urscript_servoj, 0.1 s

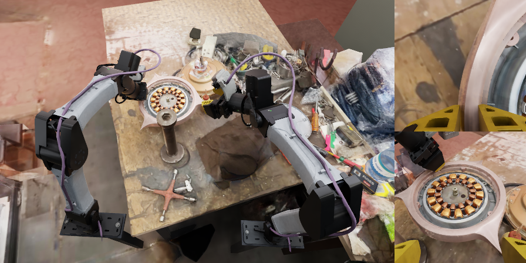R joints 21 84 71 -18 -32 -18, 366 -72 273, 49 76 -43, 84 -53 1, 61. L joints -15 111 95 -46 -3 -10, 466 199 143, 48 -6 -88, -7 -100 3, 13. Camera -112 -40 874, 50 1 -87, 5 -100 2
servoj([0.3741, 1.4576, 1.2384, -0.3061, -0.5606, -0.3120]) # right
rq_move(90) # right
servoj([-0.2549, 1.9290, 1.6641, -0.8064, -0.0550, -0.1744]) # left
rq_move(220) # left

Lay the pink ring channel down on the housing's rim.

rq_move(87) # right
servoj([-0.2579, 1.9290, 1.6322, -0.7925, -0.0581, -0.1756]) # left
rq_move(255) # left
